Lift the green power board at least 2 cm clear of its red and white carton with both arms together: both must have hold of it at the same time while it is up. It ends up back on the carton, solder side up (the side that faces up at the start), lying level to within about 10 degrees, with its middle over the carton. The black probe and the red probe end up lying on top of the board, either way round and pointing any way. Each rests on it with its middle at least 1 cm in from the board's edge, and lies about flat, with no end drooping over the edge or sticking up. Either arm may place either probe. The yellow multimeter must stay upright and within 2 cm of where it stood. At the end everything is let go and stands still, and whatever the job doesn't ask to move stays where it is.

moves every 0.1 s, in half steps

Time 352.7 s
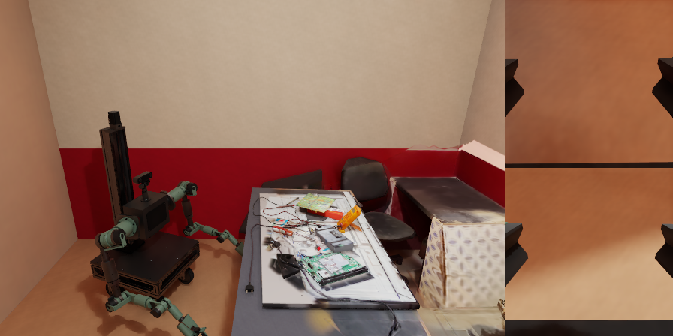C520 R431906607567569472462500408077e303860656 L504916818569566472463500407077e375862872 E500503

B500500499 E500707
R500498494 L491506495 E500707
R501496493 L490508496 E500659
R500498496 L492506497 E500590
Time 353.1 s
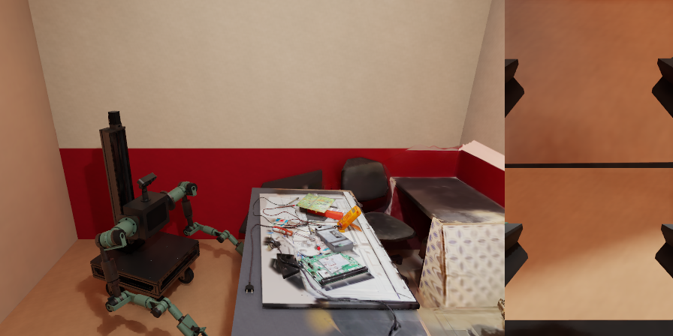C520 R431906607567569472462500408077e302860656 L504916818569566472463500407077e375862872 E500536

R500498496 L497502497 E500523
R500498496
hold
R501486497e500486500 L498488501e498486501
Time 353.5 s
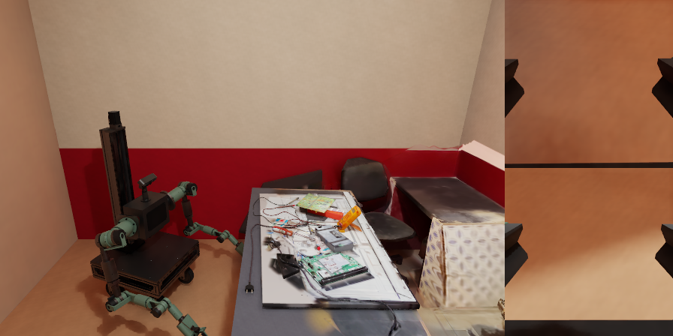C520 R431906607567569472462500408077e302859656 L504916818569566472463500407077e375861872 E500540

R500472500e500472500 L500472500e500472500
R500464500e500464500 L500464500e500464500
R500464500e500464500 L500466500e500464500
R500464500e500466500 L500464500e500466500
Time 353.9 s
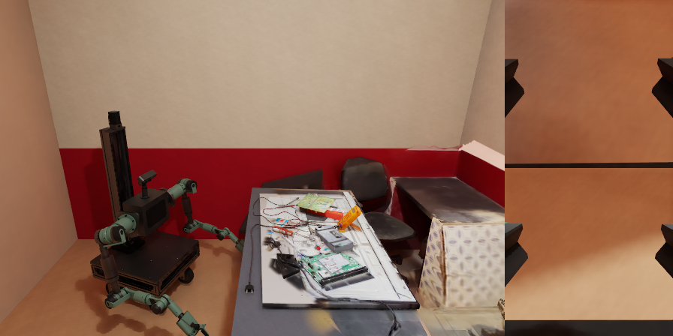C520 R431899607567569472462500408077e302853656 L504909818569566472463500407077e375855872 E500540

R500464500e500466500 L499464498e500466500
R500464500e500464500 L499466498e500464500
R500464500e500464500 L500464500e500464500
R500464500e500464500 L500464500e500464500
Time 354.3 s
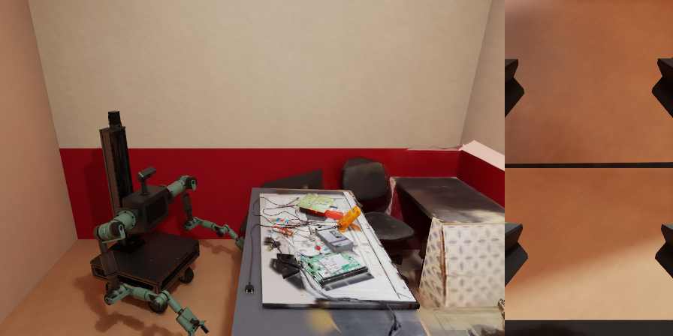C520 R431892607567569472462500408077e302846656 L504902817569566472463500407077e375848872 E500540

R500466500e500464500 L500464500e500464500
R499464498e500464500 L500464500e500464500
R499464498e500464500 L500464500e500464500
R500464500e500464500 L500464500e500466500
